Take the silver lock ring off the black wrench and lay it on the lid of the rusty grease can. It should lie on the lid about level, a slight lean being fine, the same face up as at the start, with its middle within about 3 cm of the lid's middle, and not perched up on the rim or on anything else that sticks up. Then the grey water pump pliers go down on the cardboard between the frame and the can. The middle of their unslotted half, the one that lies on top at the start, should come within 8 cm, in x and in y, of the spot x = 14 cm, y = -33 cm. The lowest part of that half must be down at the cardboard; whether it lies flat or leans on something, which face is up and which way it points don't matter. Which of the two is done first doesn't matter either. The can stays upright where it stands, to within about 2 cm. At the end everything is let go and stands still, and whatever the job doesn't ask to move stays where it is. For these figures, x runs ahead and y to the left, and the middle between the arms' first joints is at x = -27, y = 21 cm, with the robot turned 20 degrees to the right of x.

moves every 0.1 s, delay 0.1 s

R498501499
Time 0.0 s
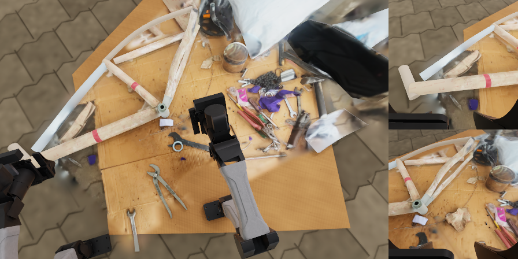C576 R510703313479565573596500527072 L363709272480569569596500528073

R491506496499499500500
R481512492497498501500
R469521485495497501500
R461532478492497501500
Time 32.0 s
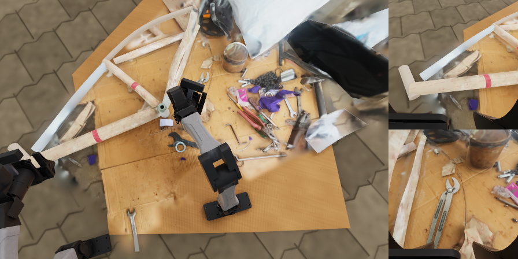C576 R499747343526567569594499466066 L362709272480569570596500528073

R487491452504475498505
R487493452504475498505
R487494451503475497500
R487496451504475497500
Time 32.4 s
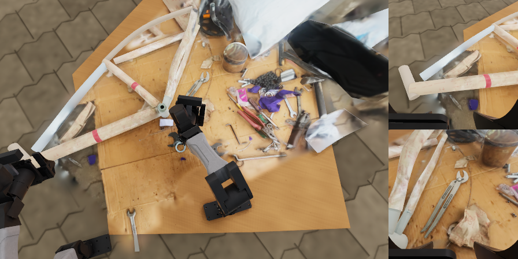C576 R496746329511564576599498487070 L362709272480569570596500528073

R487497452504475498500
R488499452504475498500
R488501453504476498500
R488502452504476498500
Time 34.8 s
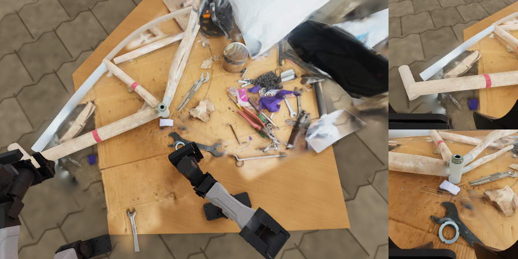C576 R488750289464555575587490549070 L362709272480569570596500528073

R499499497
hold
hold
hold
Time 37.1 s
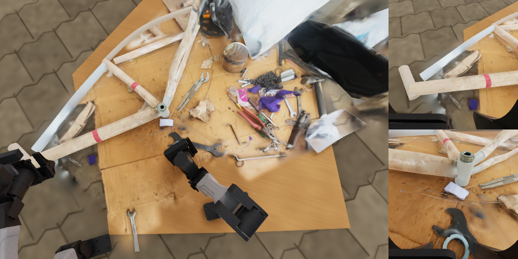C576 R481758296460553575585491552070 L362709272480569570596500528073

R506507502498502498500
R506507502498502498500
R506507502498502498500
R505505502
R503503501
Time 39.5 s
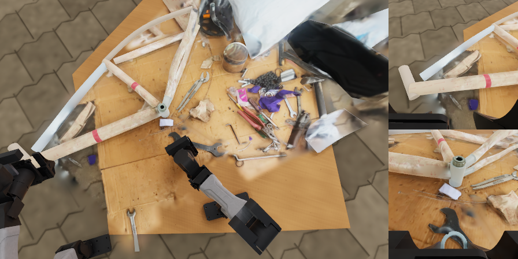C576 R485750295464557574586489550044 L362709272480569570596500528073

R492492501501498503490
R492492501501498503490
R491491501502497503490
R491491501502498503490
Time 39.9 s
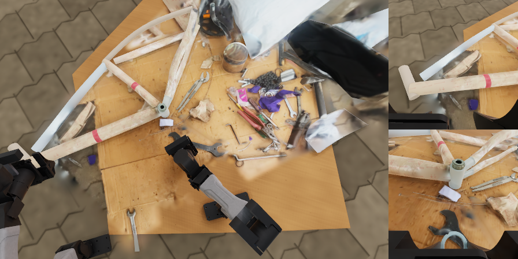C576 R485749296465557574586489550044 L362709272480569570596500528073

R492493501502498503490
R494494501501498503490
R496496500
R497498500
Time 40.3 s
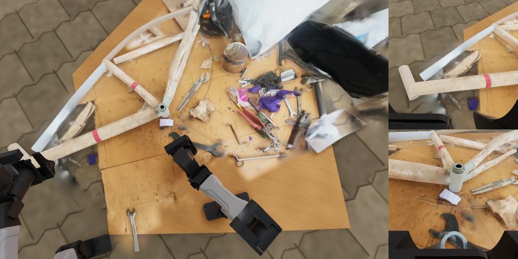C576 R484747296463555575586490550044 L362709272480569570596500528073

R498499499
hold
hold
hold
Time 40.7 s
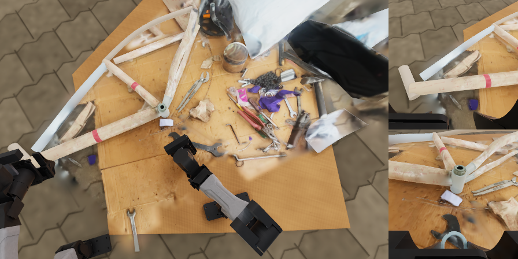C576 R483747296462555575586491550044 L362709272480569570596500528073

R506497508500502500490
R511494517501503500490
R517489527501505500490
R521488532501506499490
R521490531500505498490
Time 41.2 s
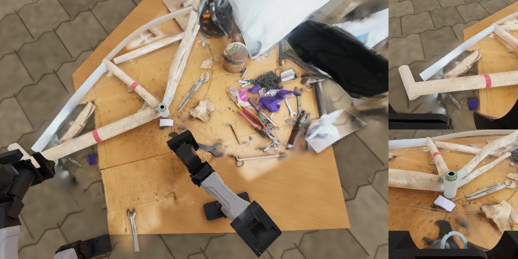C576 R487743302465553577588492546044 L362709272480569570596500528073

R521493531499504497490
R522496530498504497490
R521497530498504497490
R521496531499504498490
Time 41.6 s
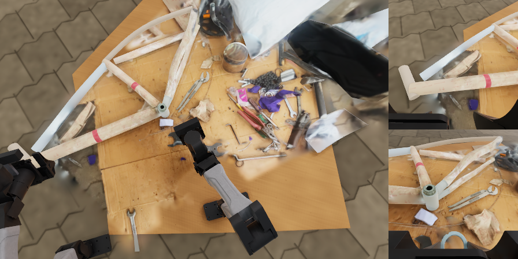C576 R494737314471551581592491539044 L362709272480569570596500528073

R521496532499504498490
R522497530498505498490
R522498531498505498490
R522498532498505498490
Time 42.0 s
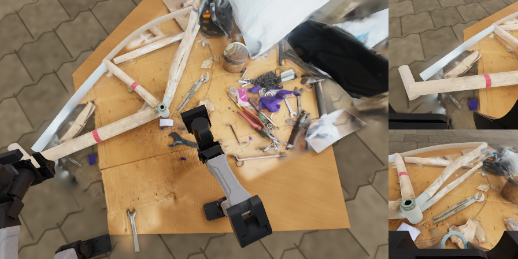C576 R501732325476549584594490533044 L362709272480569570596500528073

R522499531498505498490
R522499531498505498490
R523500532498505499490
R523501532497505499490
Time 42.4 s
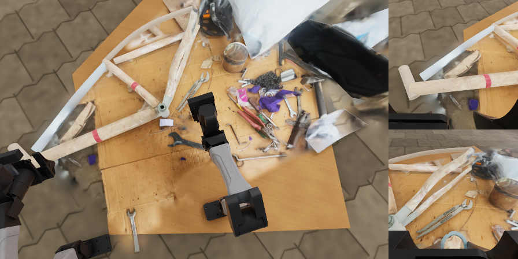C576 R508728336482548586596489526044 L362709272480569570596500528073

R524502533497506499490
R523502534498506499490
R523502533498506499490
R524504532497506499490
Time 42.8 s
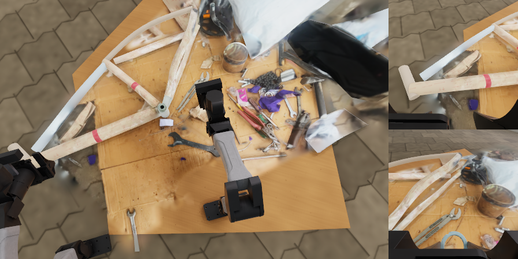C576 R515724348487546588597489520044 L362709272480569570596500528073

R525505533497506499490
R524506533497506499490
R525508534497506499490
R525509535497506499490
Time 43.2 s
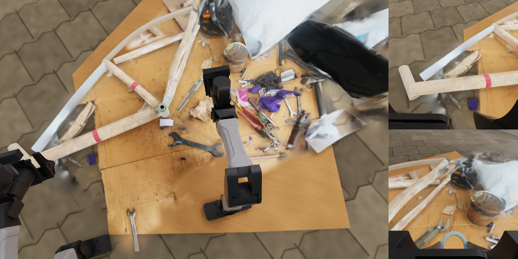C576 R522720360493545589599489513044 L362709272480569570596500528073

R525511534497506499490
R526513534497506499490
R527515534497506499490
R527516534497507499490
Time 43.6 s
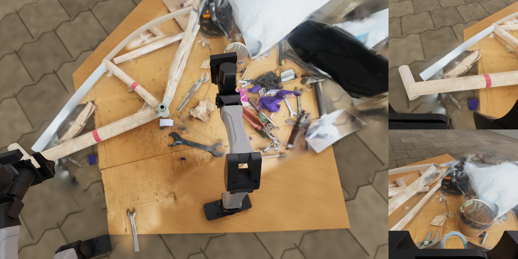C576 R529718372499544590599489507044 L362709272480569570596500528073

R527518534497507499490
R528519535497507499490
R528520534497507500490
R529522534497508500490
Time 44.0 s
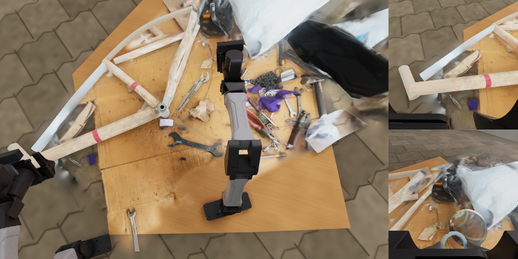C576 R536718384503543590599489502044 L362709272480569570596500528073

R530524535497508500490
R528525534497508500490
R524532528496507500490
R520537522496506500490
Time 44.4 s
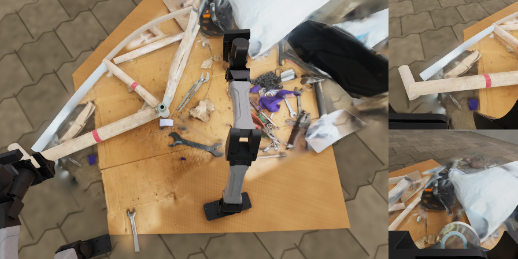C576 R544718396508541591599489497044 L362709272480569570596500528073

R515537514495505500490
R511539508495504500490
R509538505495504501490
R509536505496504501490
